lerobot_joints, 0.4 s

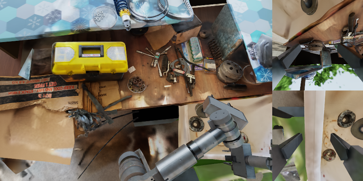R joints 17 86 -19 -85 111 65 -15, 389 -77 -110, 1 18 -98, 100 0 1, 55. L joints -31 86 15 -63 80 -58 -35, 644 34 124, 60 -30 -74, 45 89 0, 75. Camera 445 404 851, 31 3 -95, 4 -100 -2
{"right_j1.pos": 16.7, "right_j2.pos": 86.0, "right_j3.pos": -18.7, "right_j4.pos": -85.1, "right_j5.pos": 111.0, "right_j6.pos": 64.8, "right_j7.pos": -15.1, "right_grip.pos": 69, "left_j1.pos": -31.0, "left_j2.pos": 85.7, "left_j3.pos": 14.7, "left_j4.pos": -63.3, "left_j5.pos": 80.0, "left_j6.pos": -57.6, "left_j7.pos": -34.9, "left_grip.pos": 94}

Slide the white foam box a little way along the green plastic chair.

{"right_j1.pos": 15.3, "right_j2.pos": 86.6, "right_j3.pos": -19.6, "right_j4.pos": -85.1, "right_j5.pos": 110.1, "right_j6.pos": 63.8, "right_j7.pos": -14.8, "right_grip.pos": 14, "left_j1.pos": -31.0, "left_j2.pos": 85.7, "left_j3.pos": 14.7, "left_j4.pos": -63.3, "left_j5.pos": 80.0, "left_j6.pos": -57.6, "left_j7.pos": -34.9, "left_grip.pos": 94}
